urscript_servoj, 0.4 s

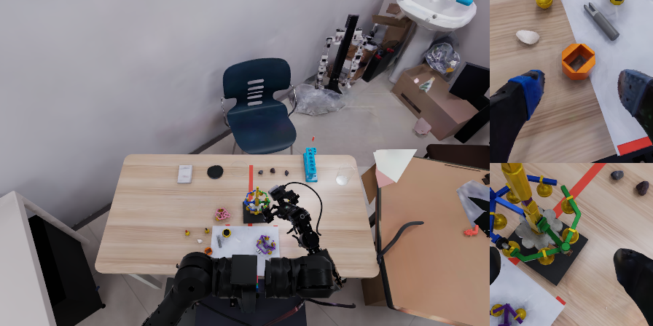R joints 8 23 -17 105 25 15 -52, 341 -73 189, 63 43 -65, 60 -80 5, 80. L joints 40 -32 14 78 -21 -3 -28, 149 200 45, 82 -25 -51, -29 -96 0, 56. Camera -139 9 1249, 53 2 -85, 1 -100 -2
servoj([0.1313, 0.3995, -0.2990, 1.8335, 0.4308, 0.2581, -0.9139]) # right
rq_move(31) # right
servoj([0.6996, -0.5612, 0.2457, 1.3612, -0.3713, -0.0468, -0.4964]) # left
rq_move(98) # left

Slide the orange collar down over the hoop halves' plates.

rq_move(29) # right
servoj([0.6830, -0.5537, 0.2519, 1.3457, -0.3676, -0.0502, -0.4962]) # left
rq_move(97) # left
